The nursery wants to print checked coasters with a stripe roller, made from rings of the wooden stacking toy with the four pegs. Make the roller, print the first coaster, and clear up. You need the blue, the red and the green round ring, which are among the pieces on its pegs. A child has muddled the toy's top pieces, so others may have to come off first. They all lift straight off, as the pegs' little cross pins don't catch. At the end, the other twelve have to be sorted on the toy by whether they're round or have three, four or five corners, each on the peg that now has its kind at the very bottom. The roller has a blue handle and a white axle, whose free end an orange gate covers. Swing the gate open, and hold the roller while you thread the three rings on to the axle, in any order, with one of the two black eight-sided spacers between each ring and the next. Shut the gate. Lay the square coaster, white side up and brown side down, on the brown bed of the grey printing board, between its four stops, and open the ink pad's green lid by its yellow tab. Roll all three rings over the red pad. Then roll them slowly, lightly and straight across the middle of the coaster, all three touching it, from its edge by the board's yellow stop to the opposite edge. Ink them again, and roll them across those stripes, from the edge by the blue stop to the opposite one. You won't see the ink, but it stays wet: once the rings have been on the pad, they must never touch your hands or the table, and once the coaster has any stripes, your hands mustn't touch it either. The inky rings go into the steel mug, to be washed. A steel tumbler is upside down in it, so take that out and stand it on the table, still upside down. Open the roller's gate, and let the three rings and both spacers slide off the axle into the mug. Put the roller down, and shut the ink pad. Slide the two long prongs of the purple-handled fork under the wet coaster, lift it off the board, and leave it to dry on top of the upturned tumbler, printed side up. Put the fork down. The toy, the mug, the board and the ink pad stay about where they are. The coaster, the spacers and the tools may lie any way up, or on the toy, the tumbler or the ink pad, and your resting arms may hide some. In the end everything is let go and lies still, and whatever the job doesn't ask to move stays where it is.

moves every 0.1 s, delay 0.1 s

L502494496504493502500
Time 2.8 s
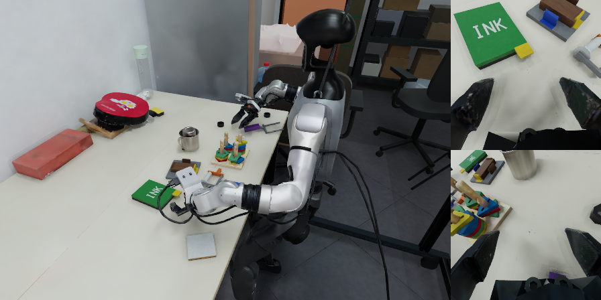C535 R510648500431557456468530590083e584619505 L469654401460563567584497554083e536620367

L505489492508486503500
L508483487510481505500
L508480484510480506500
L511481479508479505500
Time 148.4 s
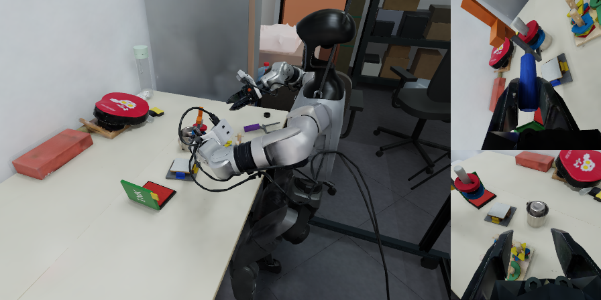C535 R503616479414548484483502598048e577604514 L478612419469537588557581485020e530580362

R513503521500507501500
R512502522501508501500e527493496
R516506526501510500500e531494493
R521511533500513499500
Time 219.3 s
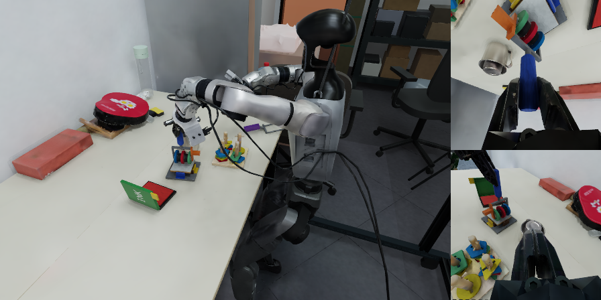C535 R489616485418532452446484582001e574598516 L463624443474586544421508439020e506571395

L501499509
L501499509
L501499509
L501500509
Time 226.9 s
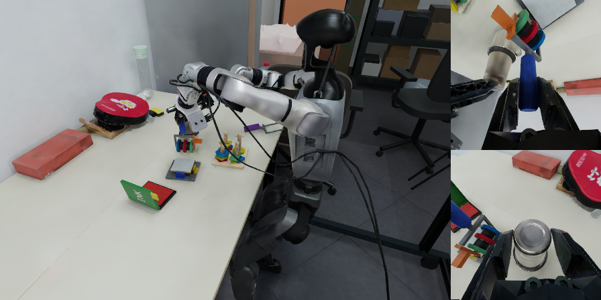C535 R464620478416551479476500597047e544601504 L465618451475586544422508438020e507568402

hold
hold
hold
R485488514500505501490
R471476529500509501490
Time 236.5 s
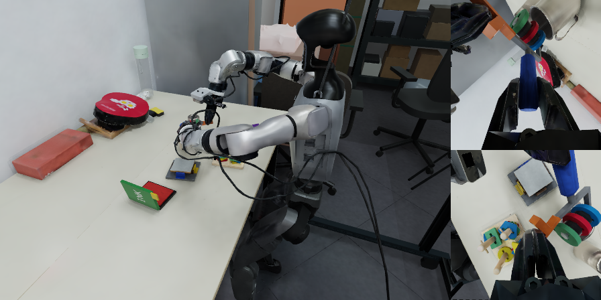C535 R483623460476593470424501565001e532579491 L467621453474525593443574464020e508588380

R493496491
R498491498
R502486505
R506483509
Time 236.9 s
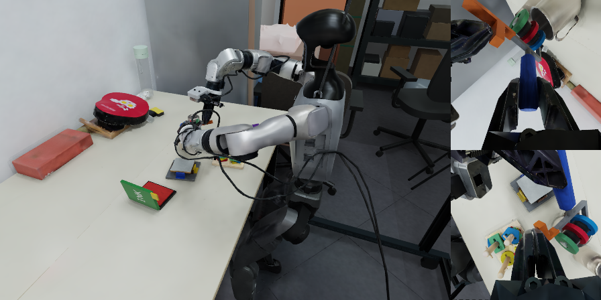C535 R482621458476592469425502566001e531578489 L467621453474525593443574464020e508588380

R509484508
R507491504
R505497501e503492502
R503501500e502495501
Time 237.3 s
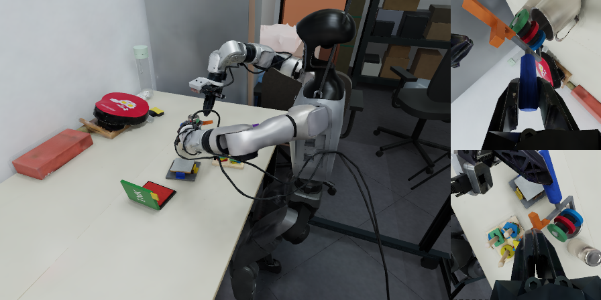C535 R483615461475592470425501566001e532574491 L467621453474525593443574464020e508588380

R502501500
R501501500
R501500501
hold
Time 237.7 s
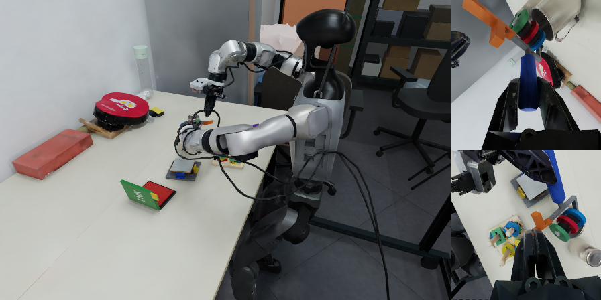C535 R484615460476592470424502565001e533573490 L467621453474525593443574464020e508588380

hold
hold
hold
hold
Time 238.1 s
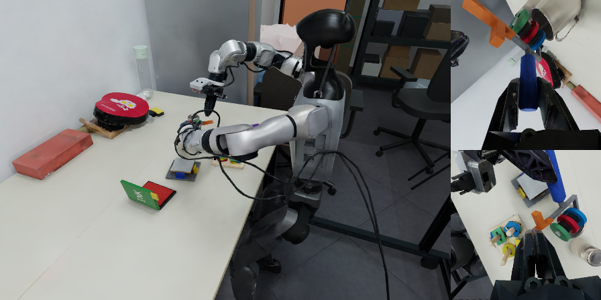C535 R484615460477592470424503565001e533573491 L467621453474525593443574464020e509587380

L500494486
L500487473501500500490
L502485469
L492495491
L480505511
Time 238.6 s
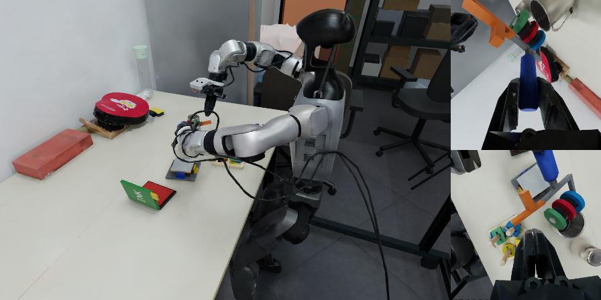C535 R484615461477592470425503566001e533573491 L466617445474524594444575465020e510586378

L472510518
L475505506
L480504506500497501490
L485505510
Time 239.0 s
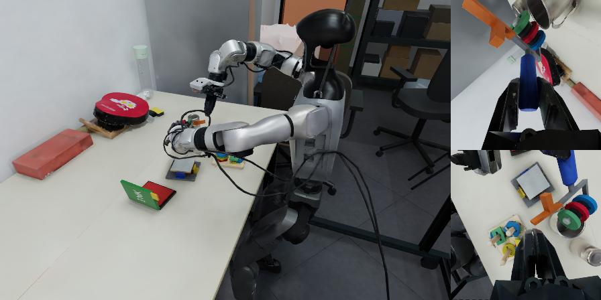C535 R484615460477592470425503566001e533573491 L459620451475524594443575466020e506589385

L487506513
L488506507
L490506505
L492505503
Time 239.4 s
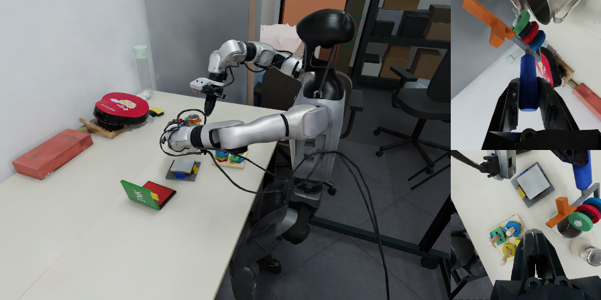C535 R484615460477592470425503566001e533573491 L456621456475523594443575466020e504591391

L493505503
L493505503
L493505503
L493504503
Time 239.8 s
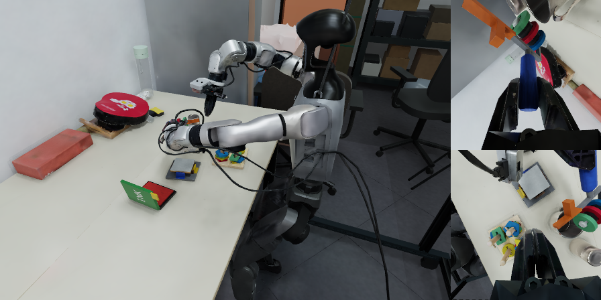C535 R484615460477592470425502566001e533573491 L455623459475523594443575466020e503592395

L495503500
L497502498
L498502497
L498502497
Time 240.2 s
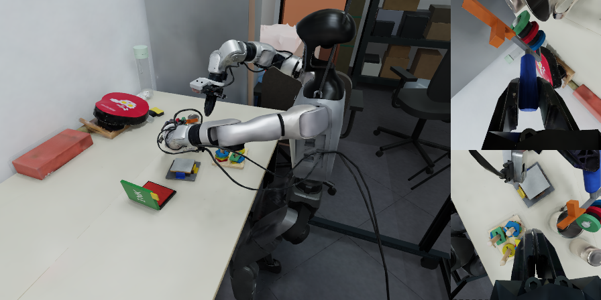C535 R484615460477592470425502566001e533573491 L454623460475523594443575466020e503593397

L498502497
L499502498
hold
hold
hold
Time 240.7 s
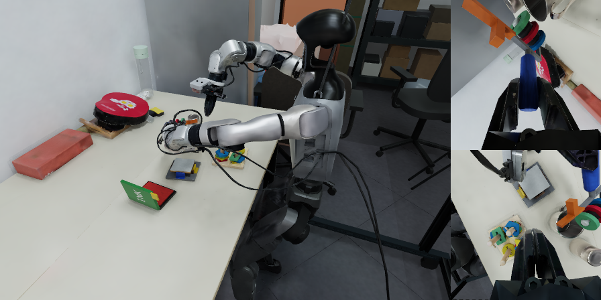C535 R484615460477592470425502566001e533573491 L453623459474524594443575465020e503593396

hold
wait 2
L502499500501500507490
L504499499501500514490
L507499500501500519490
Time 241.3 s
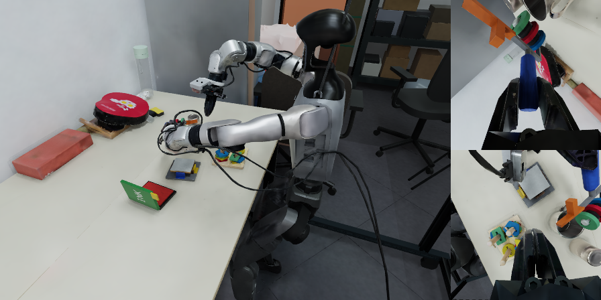C535 R484615460477592470425502566001e533573491 L453623459473522594441573465020e503593395

L509499502500501520490
L508498503501501518490
L507497502501501516490
L507498501500500514490
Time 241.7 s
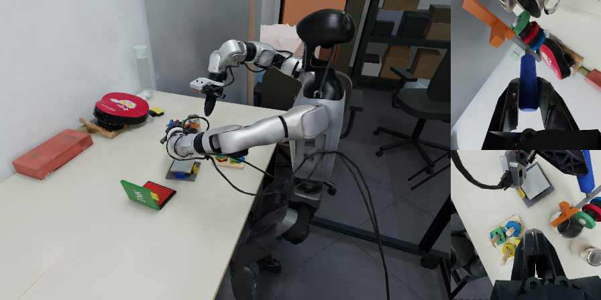C535 R484615460477592470425502566001e533573491 L456624459469516594427559466020e504594391

L507498501500500514490
L507499501500501514490
L507500502500501514490
L507500501500500514490
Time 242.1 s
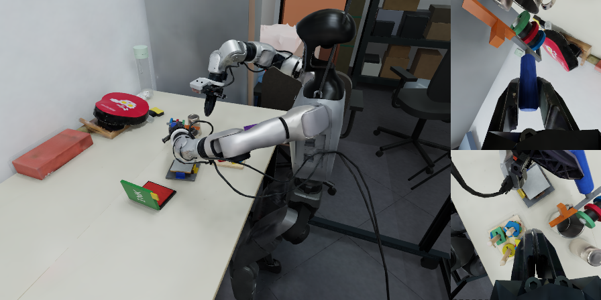C535 R484615460477592470425502566001e533573491 L457623459466510594419547466020e505596389

L508499501500500513490
L508499501500501513490
L507499501500501514490
L508500501500501514490
